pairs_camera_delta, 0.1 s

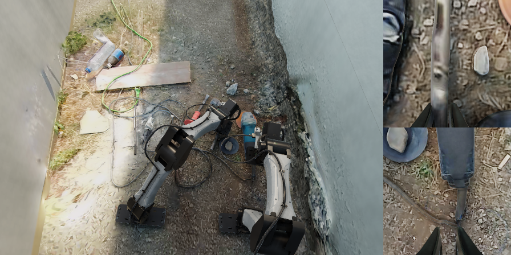R 256 126 901, 1 25 97, 100 7 -3, 15. L 143 3 1105, 16 17 97, 91 36 -21, 15. Camera 1001, 1 -48 -88

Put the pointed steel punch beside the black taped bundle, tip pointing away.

R: position x=+0 y=+0 z=+0 grip=-1 | L: position x=-11 y=+12 z=+15 rotation rx=-2.6 ry=-2.9 rz=+0.5 grip=-15
